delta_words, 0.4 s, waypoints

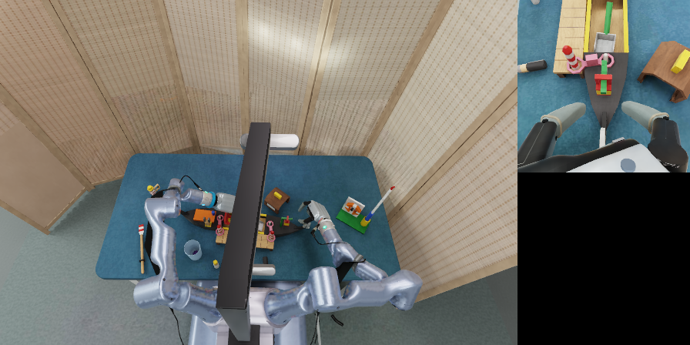R 201 1154 538, -65 75 5, 10 3 99, 37, tips 3 70 132, 5 129 139, -7 87 84, -25 86 81, -44 91 80. L -133 1244 605, -15 96 22, 98 17 -9, 8, tips -1 77 133, 1 110 140, 11 83 87, 29 83 82, 48 89 80. Camera 1333, 1 83 55, 100 -2 0

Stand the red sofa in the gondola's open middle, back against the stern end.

R right 0 tipaway 0 open 3t500501500i500499500 L down 15 near 1 tipaway 0 close 8t500500500i500500500
